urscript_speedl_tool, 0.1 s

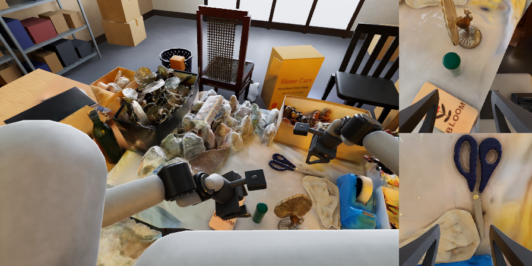R 391 566 433, -17 98 12, 50 -2 86, 52. L 119 520 236, 67 74 -1, -1 0 -100, 56. Base. Camera 695, -1 72 70, 100 1 0

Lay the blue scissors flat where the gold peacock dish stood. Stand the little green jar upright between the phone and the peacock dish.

speedl(in_tool([0.000, 0.000, 0.000, 0.00, 0.00, 0.00]), a=5) # right
rq_move(102) # right
speedl(in_tool([0.000, 0.000, 0.000, 0.00, 0.00, 0.00]), a=5) # left
rq_move(93) # left
set_base([0.000, 0.000, 0.00])
